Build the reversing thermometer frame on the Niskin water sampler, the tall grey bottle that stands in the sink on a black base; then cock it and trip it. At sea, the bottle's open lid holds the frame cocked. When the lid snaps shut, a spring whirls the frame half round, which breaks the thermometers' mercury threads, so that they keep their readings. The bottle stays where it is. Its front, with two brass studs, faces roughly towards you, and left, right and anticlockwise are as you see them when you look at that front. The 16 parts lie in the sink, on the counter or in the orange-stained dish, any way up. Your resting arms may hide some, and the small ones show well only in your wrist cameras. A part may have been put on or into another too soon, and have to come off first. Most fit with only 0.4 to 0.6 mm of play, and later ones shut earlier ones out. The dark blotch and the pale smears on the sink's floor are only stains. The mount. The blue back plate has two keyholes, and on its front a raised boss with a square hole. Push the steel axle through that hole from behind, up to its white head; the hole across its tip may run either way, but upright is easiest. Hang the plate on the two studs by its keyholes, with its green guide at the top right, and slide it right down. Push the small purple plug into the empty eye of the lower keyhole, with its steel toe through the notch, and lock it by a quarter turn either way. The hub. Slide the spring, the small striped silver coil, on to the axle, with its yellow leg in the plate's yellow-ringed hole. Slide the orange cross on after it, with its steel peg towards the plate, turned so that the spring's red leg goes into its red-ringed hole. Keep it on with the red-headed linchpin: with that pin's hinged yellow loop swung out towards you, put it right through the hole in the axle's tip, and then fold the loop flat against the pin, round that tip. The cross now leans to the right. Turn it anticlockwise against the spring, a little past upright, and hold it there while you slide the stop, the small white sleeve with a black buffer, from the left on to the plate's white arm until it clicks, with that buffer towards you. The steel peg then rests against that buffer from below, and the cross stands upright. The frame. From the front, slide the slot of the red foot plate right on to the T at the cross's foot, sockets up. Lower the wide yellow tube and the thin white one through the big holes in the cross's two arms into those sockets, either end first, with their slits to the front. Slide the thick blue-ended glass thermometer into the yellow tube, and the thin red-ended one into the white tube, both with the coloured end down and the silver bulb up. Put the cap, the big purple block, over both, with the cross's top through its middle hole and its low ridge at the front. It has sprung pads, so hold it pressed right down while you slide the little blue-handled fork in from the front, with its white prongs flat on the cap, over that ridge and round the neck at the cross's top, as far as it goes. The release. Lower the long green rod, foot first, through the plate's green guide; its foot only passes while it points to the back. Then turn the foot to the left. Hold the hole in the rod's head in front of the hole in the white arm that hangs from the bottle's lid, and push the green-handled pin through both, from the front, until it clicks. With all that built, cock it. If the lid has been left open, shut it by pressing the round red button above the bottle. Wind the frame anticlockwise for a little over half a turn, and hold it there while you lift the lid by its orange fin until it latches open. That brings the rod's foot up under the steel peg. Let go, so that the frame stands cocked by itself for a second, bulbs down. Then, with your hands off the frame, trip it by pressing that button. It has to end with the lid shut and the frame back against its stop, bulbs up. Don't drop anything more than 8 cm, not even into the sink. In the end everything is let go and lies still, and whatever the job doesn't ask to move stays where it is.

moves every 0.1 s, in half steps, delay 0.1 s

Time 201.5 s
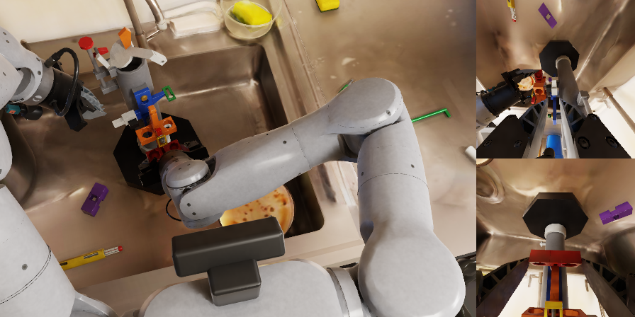C564 R460738369464568564412499452073e553667348 L438699373543587522454500589018e433597299

R493498511e492488503
R495498510
R495498510
R493498509
R493498511
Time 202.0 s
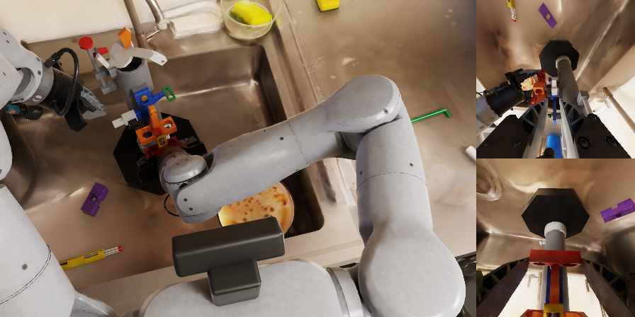C564 R459738372464568564412499452073e552665348 L438699373543587522454500589018e433597299

R493498509
R495498510
R493498509
R495498508
R495498506
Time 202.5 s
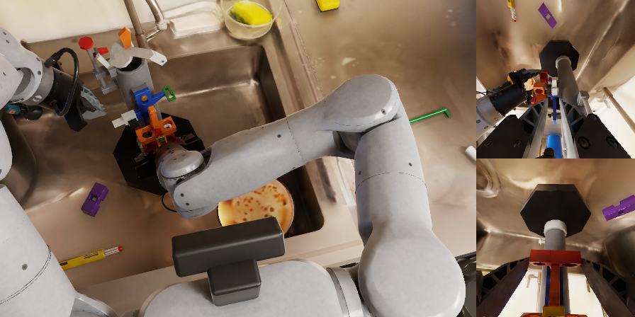C564 R458738373464569564412499452073e551665348 L438699373543587522454500589018e433597299

R500500500
hold
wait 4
R500500500
R500498500500500500514
R500498500500500500509
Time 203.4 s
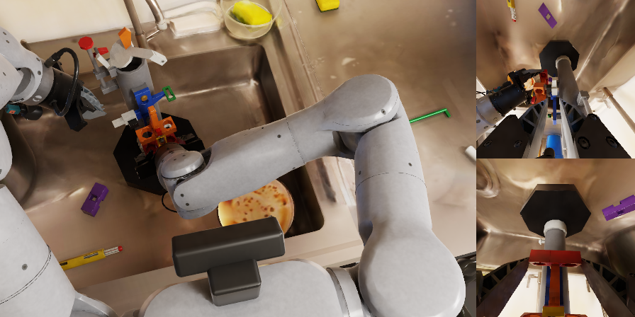C564 R458738373464568564412499452073e551665348 L438699373543587522454500589018e433597299

R500500500500500500507
hold
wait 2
R507486489
R514474475
R517462465500500500460
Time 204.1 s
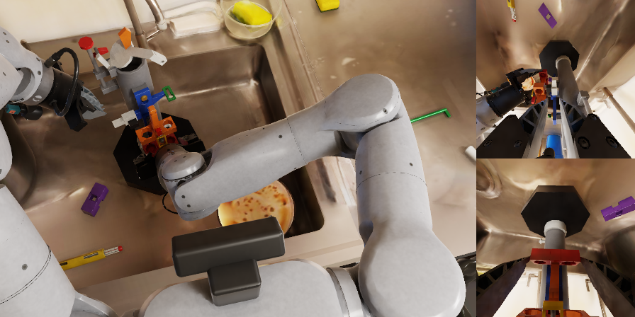C564 R460735371464568564412499452080e552664348 L438699373543587522454500589018e433597299

R521458462500500500460
R512472477500500500464
R505490494500500500484
R502500500500500500494
hold
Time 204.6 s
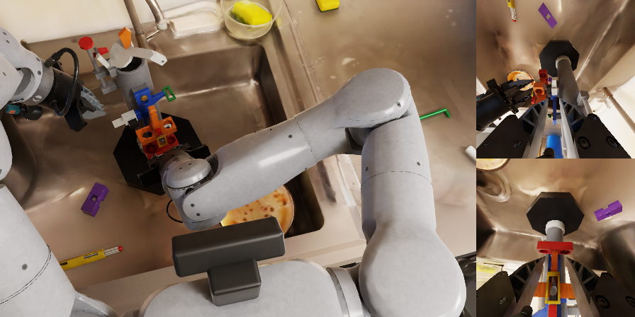C564 R462730366464568564412499452032e554662349 L438699373543587522454500589018e433597299

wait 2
R502500500e500496500
R508504503502498498500e502488502
R516508505504494496500e506478503
R525512510505492494500e510466503
R535512515507490493500e514454503
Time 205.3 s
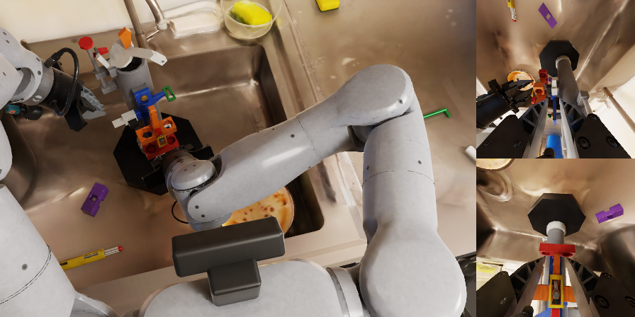C564 R465732366463568563414501448031e556657349 L438699373543587522454500589018e433597299

R548514520509490493500e516444501
R562516525509490491500e520436500
R576514531509490489500e522430496
R587508536507492489500e527424490
R601504539507494489500e529422484
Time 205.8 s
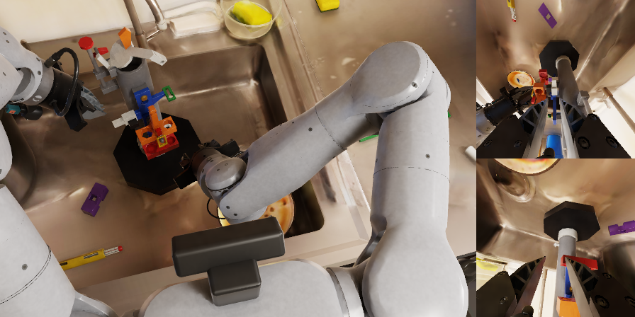C564 R480736371461567563420510440031e561642348 L438699373543587522454500589018e433597299

R611498542505498490500e532420479
R619492540505502490500e534422473
R623484539503504492500e537424467
R622478531502506496500e537426461
R622470527502510498500e538430457
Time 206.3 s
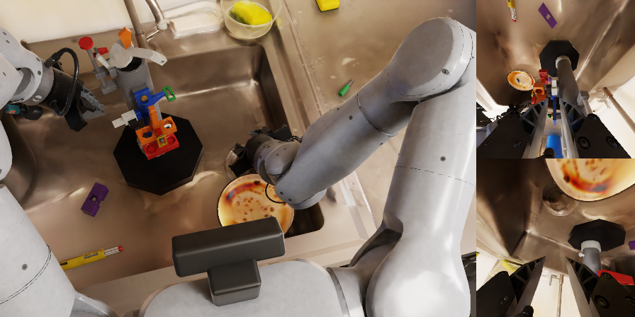C564 R509735379465568564421516441031e569624342 L438699373543587522454500589018e433597299

R615468516500510500500e538436453
R605464511502512502500e536442451
R596464504502512504500e534450453
R583466497499510506500e532456453
R571466496501510508500e530464456
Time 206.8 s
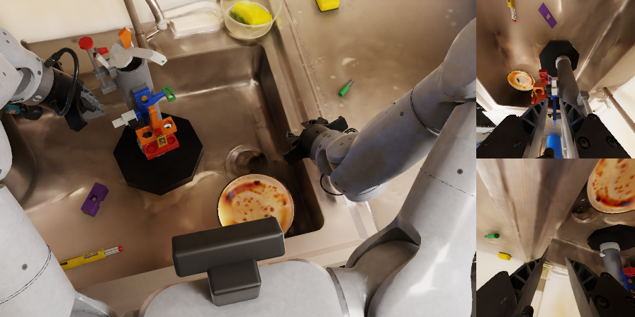C564 R534728380469568566416513447031e577611331 L438699373543587522454500589018e433597299

R557470495501510508500e525472462
R543478494501508506500e521480470
R528482496502508504500e514486477
R516488497e509492485
R506494499e505496492
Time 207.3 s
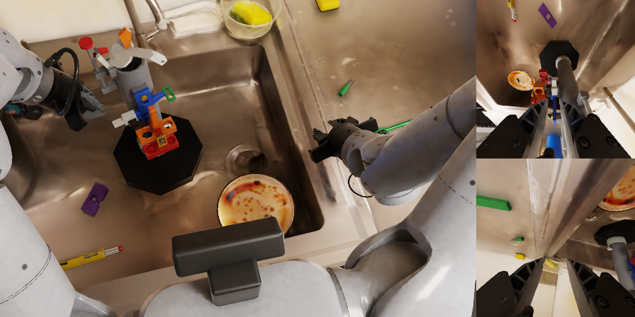C564 R544723379469566569412509453031e582606324 L438699373543587522454500589018e433597299

hold
hold
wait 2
R505498506500500502500e506500497
R518494520504500502500e513502493
R537488539508502503500e519502488
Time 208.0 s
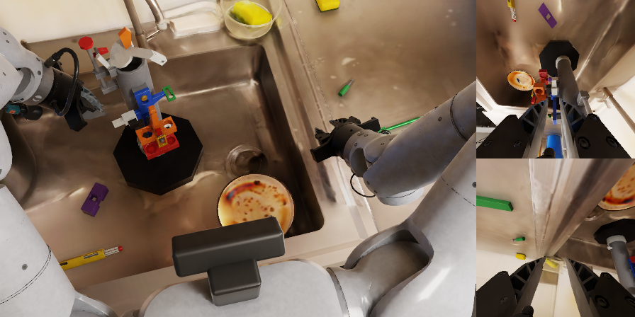C564 R545722380469565569413509452031e584605322 L438699373543587522454500589018e433597299

R556482553510502505500e528504480
R577476563512502505500e536504473
R601472565512504505500e543508468
R619472560512502503500e547512464
R634474548510502501500e549516462
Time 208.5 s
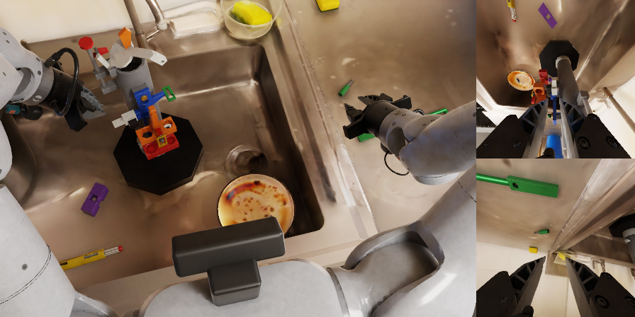C564 R565717393466558574412509453031e593608316 L438699373543587522454500589018e433597299

R646482531508502501500e552522460
R652490511506498501500e552528458
R655502489500498498500e552534460
R651512469496498496500e548536460
R641520450494496497500e543540462
